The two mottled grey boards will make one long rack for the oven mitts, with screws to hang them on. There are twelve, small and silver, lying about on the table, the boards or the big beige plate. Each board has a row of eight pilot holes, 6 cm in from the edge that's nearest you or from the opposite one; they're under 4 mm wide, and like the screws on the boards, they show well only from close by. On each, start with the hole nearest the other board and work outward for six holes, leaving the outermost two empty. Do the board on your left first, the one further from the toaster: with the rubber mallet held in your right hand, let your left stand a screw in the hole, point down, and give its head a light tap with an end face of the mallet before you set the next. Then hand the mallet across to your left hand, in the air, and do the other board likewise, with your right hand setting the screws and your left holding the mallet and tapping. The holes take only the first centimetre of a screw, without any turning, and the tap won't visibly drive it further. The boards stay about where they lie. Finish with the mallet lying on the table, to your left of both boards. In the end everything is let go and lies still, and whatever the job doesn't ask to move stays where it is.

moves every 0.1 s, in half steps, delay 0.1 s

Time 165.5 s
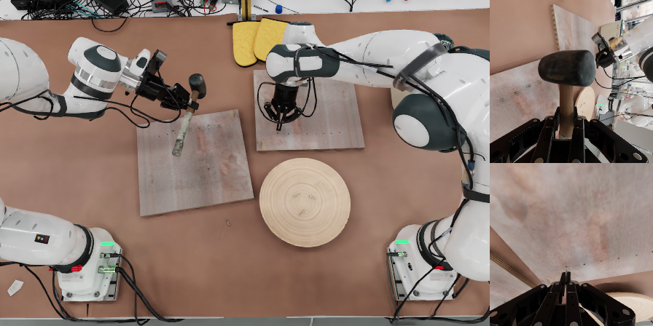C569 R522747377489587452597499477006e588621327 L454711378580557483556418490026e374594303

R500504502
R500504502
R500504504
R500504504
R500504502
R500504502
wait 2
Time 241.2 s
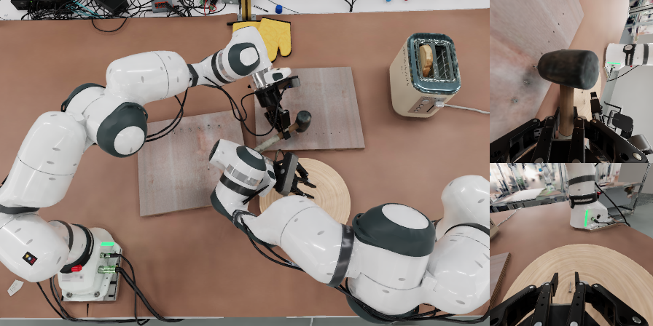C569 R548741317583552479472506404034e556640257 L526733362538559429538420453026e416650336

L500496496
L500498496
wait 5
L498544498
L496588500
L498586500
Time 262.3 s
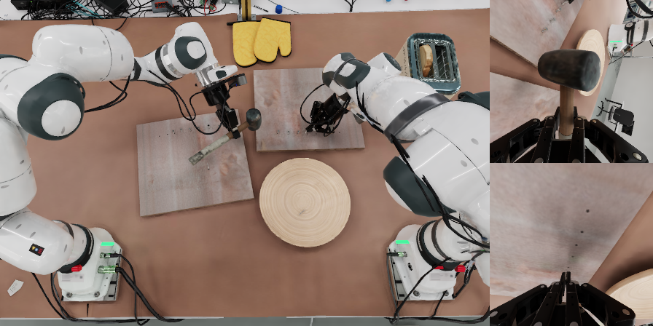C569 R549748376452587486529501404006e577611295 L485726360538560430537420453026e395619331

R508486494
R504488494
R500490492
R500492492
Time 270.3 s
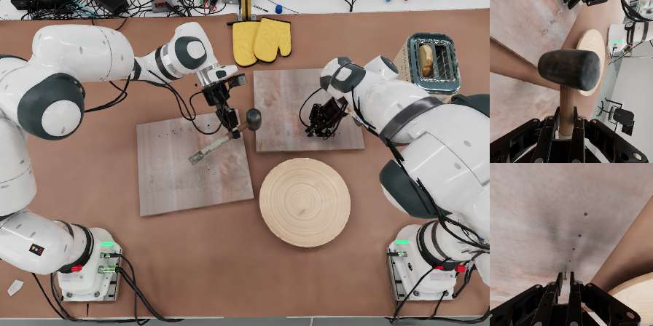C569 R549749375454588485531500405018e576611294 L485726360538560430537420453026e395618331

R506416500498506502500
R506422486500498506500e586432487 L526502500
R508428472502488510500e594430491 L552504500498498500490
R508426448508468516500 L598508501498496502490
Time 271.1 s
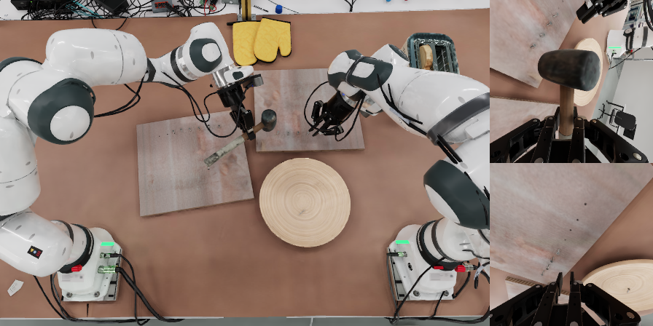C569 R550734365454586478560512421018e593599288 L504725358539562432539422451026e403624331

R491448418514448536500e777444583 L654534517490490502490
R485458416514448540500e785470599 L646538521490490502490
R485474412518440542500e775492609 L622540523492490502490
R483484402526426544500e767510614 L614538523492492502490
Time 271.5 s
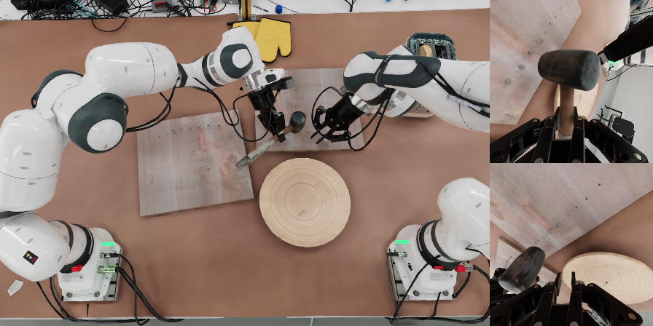C569 R548725355446580473573529439022e610592287 L525728358541561433542422454026e413637332

R483490392538414550500e767524620 L588534515492494502490
R479490388543406556500e775536629 L562532511492496504490
R477492396547410560505e789550647 L536530508494498504490
R481492410551416560505e807564665 L518524508496500504490
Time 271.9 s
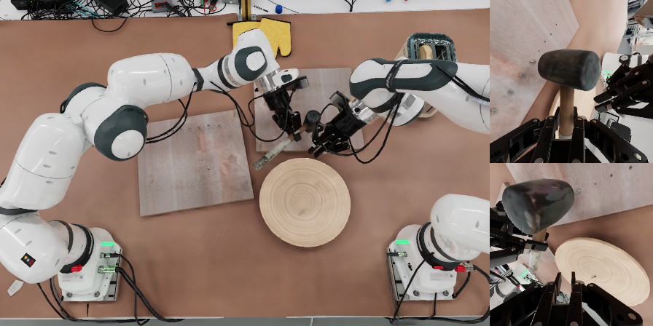C569 R543722338440571462580558482023e615590286 L535730359543560433542420457026e418647333

R487496424555422561507e826580685 L510518506496500504490
R489500430557426561500e848598705 L506516504496500506490
R491508434561426561500e868618727 L506516502496500506490
R491516434563426563500e886638752 L504518500496500506490
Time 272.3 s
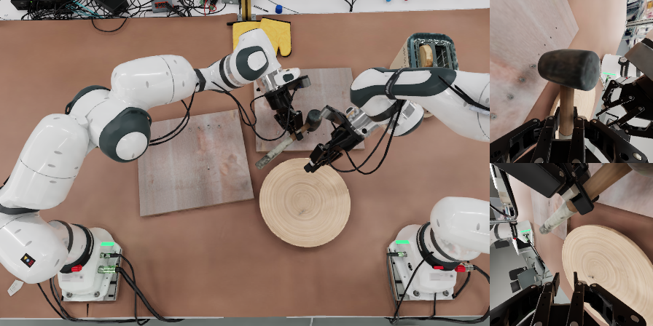C569 R540721326436562455553579532030e615590285 L536730359543559432543420457026e419650333

R493522436565428563500e900658772 L508520502
R493528440565430563500e913680792 L510512506
R494534446563434559500e925698808 L512500510
R494538450559438559505e935718824 L508488512
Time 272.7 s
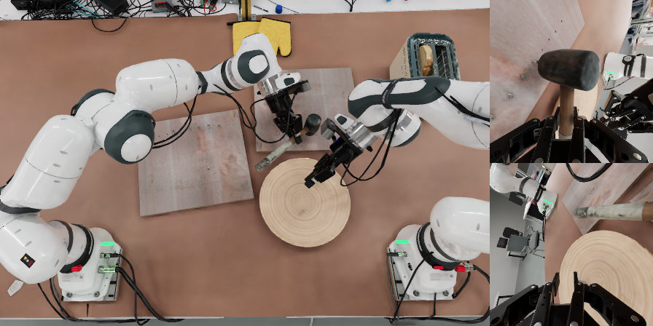C569 R539724316435558451507569572030e614590285 L536735358542559431544420459026e420653334

R496542456556444555506e943734838 L504484512
R496546462552448550505e949750846 L500486508
R498548468544456544500e953760848 L496494502
R500544474540460542500e955770846 L496500498
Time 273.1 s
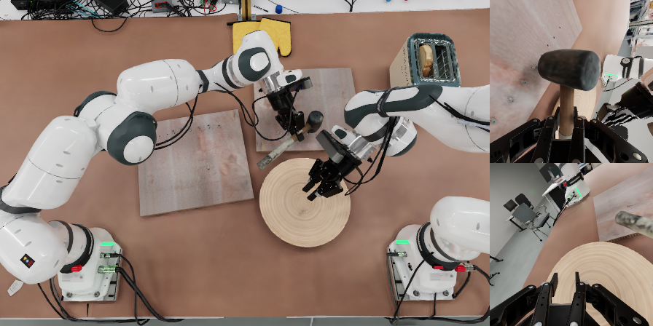C569 R540729309437557448471545584035e616591290 L537732360543559432544420458026e421655333

R498534482540462544500e959776842 L494502496
R486514488540462552500e959780828 L494502496
R450484500537466570500e941788798 L494502496
R414464509535474584500e896788748 L494502496
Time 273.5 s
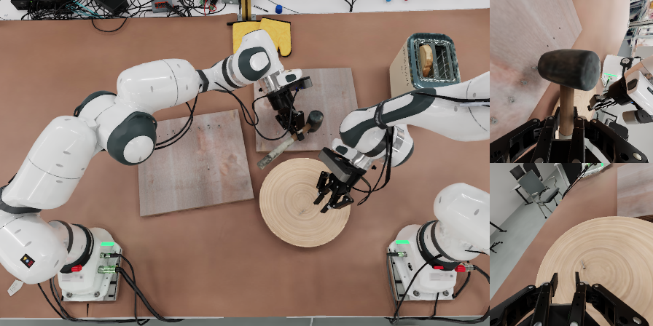C569 R553743303453566441453539580035e632598308 L537732360543559432544420458026e421655334

R394462517529486586500e824780695 L496502496
R392470513525494580500e745754644 L496500496
R404486505513502564500e661714607 L498498498
R426504495502508544500 L498496498
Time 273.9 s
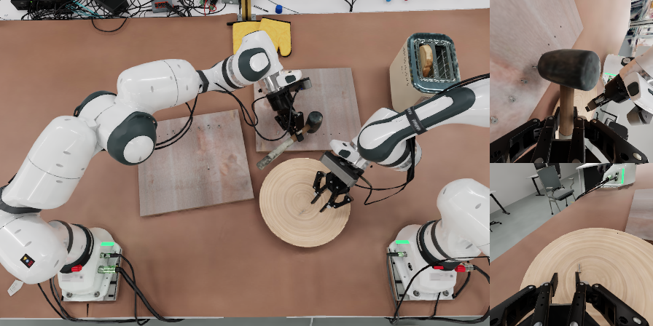C569 R546743305442559443436511576035e662619330 L537733360542559431544421458026e421655334

R452520494496508524500 L498496500
R470534500500504512500 L500496500
R478532504502502506500 L500496500
R480528506
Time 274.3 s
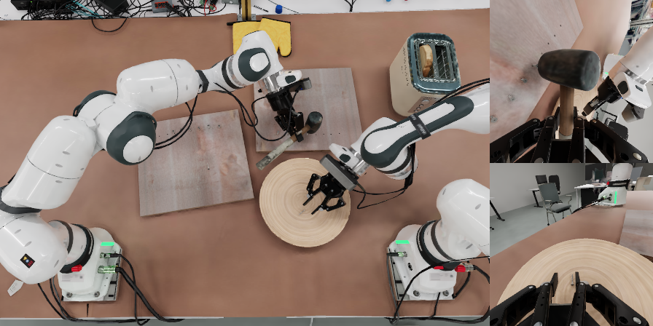C569 R543746304436552443437508578035e669633338 L537733360542560431544421458026e421654333

R480516504
R480510504502504506500
R480504502500504506500 L502502502
R482502502500504506500
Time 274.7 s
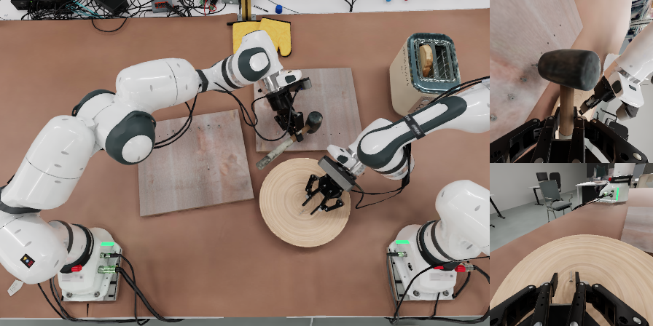C569 R543748304437553443437507577035e667634339 L536733359542560432545421458026e421653333

R482502502500504506500
R482502502500504506500
R480500500498506506500
R482496498496506504500
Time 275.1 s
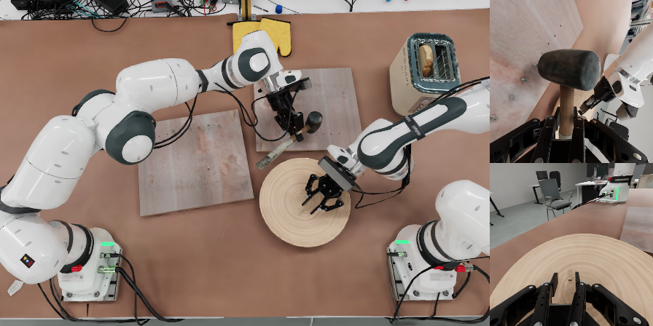C569 R542749305436553444437505577035e668636340 L537733360542560432544421458026e421653333

R486496498496504504500
R492496500
hold
R504500502
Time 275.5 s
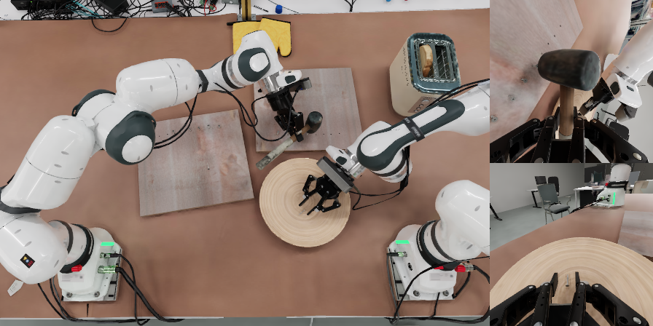C569 R539748304433550444438505579035e669640341 L537733360542560432544421458026e421653333

R506500502
R506500500
R506500500
R506500500
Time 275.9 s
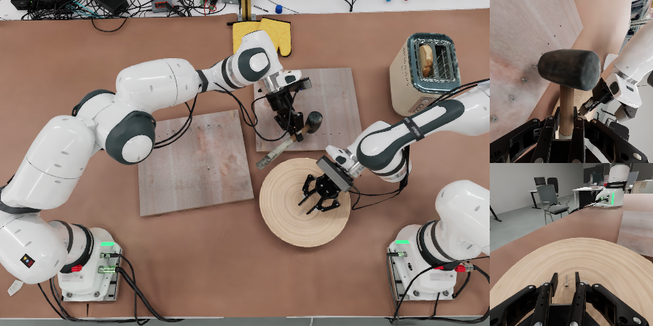C569 R539748305433550445439506579035e669640341 L536733360542560432544421458026e420653333

R506500500
R506500500
R506502500
R508502500
R508502500
R508502498
R506500498
R504500494
R502498494
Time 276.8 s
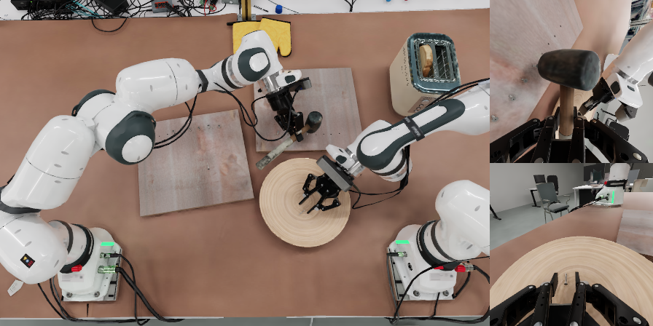C569 R540748305434551445438505579035e669639341 L536733360542560432544421458026e420653333

R502498494
hold
hold
hold
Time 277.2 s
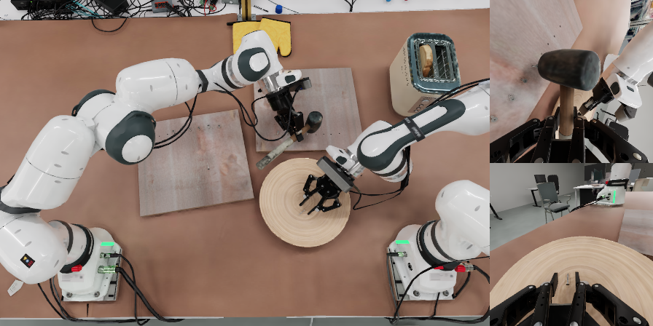C569 R540748304434551444438506578035e669638341 L537733360542560432544421458026e420653333

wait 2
R498504502500500500492
R498510500500500500492
R498514500500500500483
R498518500500502500490
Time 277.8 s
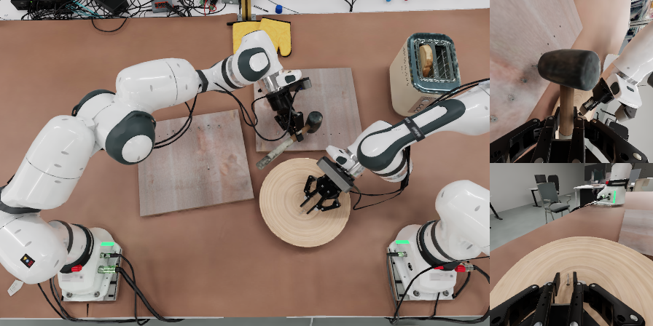C569 R540748304435551444438506578026e669638341 L537733360542560432544421458026e420653333

R498522500500500500491
R496524500
R492524500
R490526502
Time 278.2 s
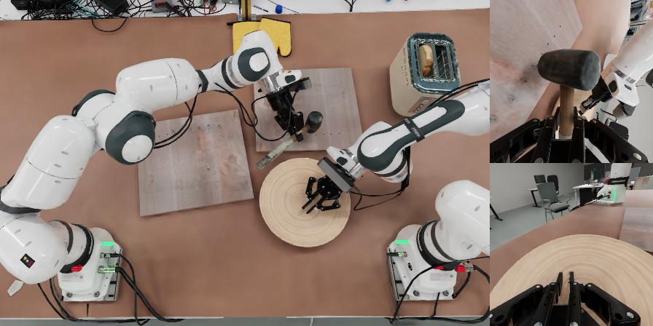C569 R541750303435551444438508578017e668639341 L537733360542560432544421458026e420653333

R488522504
R488518506
R488514506
R488514506
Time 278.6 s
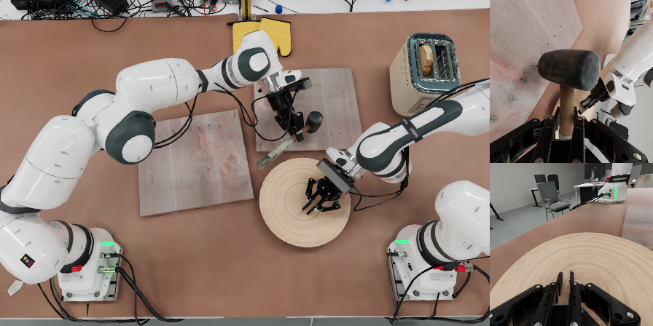C569 R542751303436552444438508578017e668639342 L537732360542560432544421458026e420653333

R488514506
R488514506
R488512504
R486506502
R500500500500500500500
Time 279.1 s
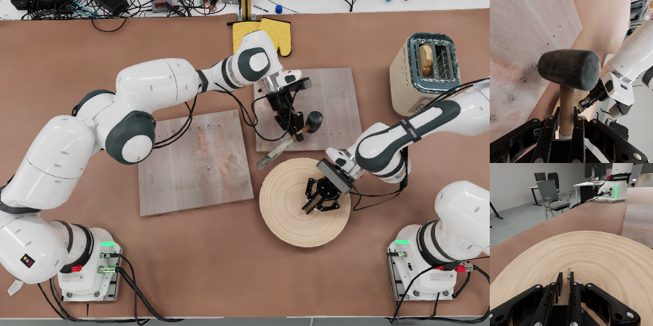C569 R542752304436552444438507578017e667639342 L537732360542560432544421458026e420654333

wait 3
R494496502500502502500
R486492504500502504500
R486486504
R486482504
R486482504
R488482502
R490486502
R492488502
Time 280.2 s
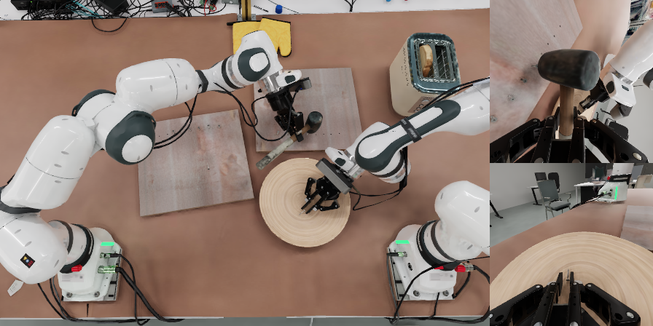C569 R541751304436552444438506578017e667639342 L537733360542559432544421458026e420654333

R492492502
R492494502
R492496502
R492498502
R492498500
R492500500
R492502500
R492504500
R492504500
R492504500
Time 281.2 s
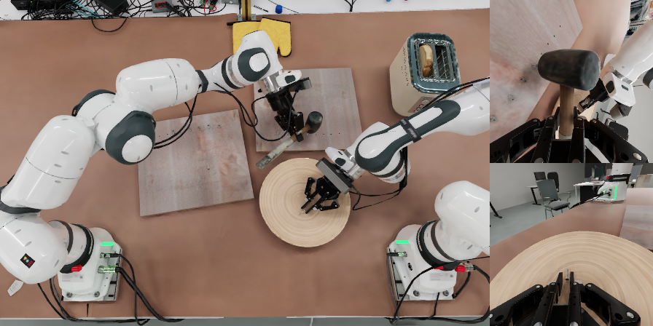C569 R541752304435553445438506578017e667639342 L537733360542559432544421458026e420654333

R492502500
R492502500
R492502500
R492502500
R492502500
R494502500
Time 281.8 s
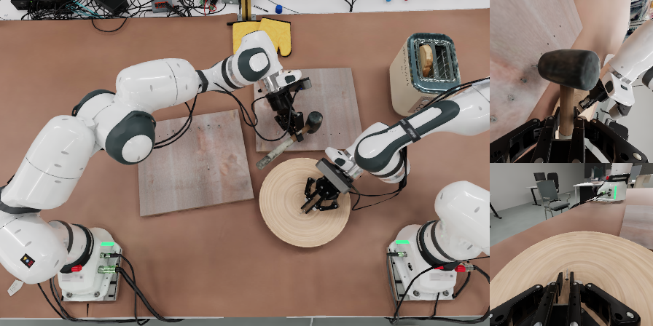C569 R540752304435552445438506578017e667640343 L537733360542559432544421458026e420654333

R496502500
hold
hold
hold
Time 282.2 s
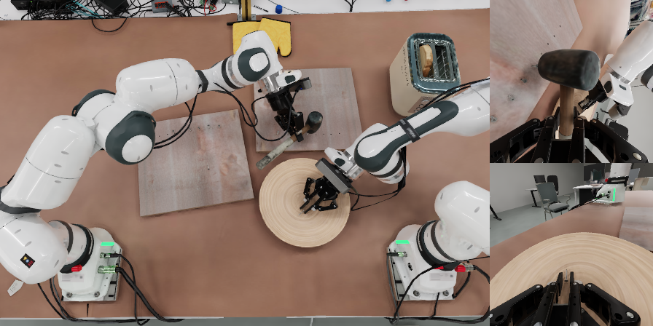C569 R540752304434551445439506579017e667642343 L537733360542559432544421458026e420654333

hold
hold
R502504500502500500483 L498544498502500498490
R502504500502500500482 L494588496504500496490
R502502500500500498484 L496586496
